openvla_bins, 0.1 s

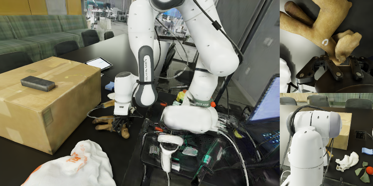R -93 220 779, -5 89 44, 74 -27 62, 50. Camera 629, 14 -84 -53

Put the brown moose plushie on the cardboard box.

128 128 128 128 128 128 26
